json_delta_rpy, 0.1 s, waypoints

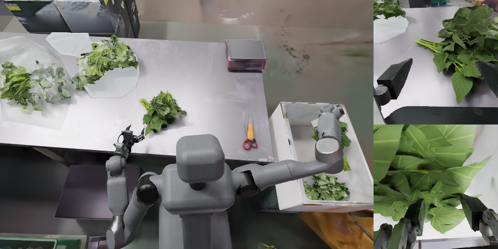R 353 -892 95, 10 -56 -82, 99 16 0, 50. L 416 336 132, 92 -25 -30, -27 -96 -2, 88. Camera -182 50 1251, 47 -2 -88, -5 -100 -1

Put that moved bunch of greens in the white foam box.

{"right": {"position": {"x": -2.0, "y": 1.8, "z": -28.2}, "rotation": {"roll": -0.1, "pitch": 0.3, "yaw": 0.9}, "grip": 0.50}, "left": {"position": {"x": 0.4, "y": -0.4, "z": -0.7}, "grip": 1.00}}
